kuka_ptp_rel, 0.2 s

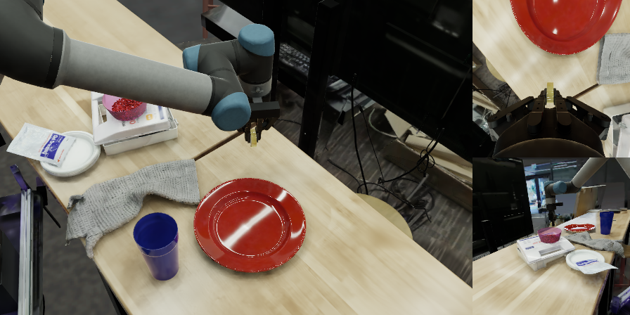R joints -181 -53 82 -118 -90 99, 700 123 83, 0 0 -100, -98 18 0, 13. Camera 418 -665 924, 19 64 -74, 96 -29 0

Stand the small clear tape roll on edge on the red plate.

PTP_REL {A1 0.00, A2 -0.05, A3 0.07, A4 -0.03, A5 0.00, A6 0.00}
GRIP(0.0)
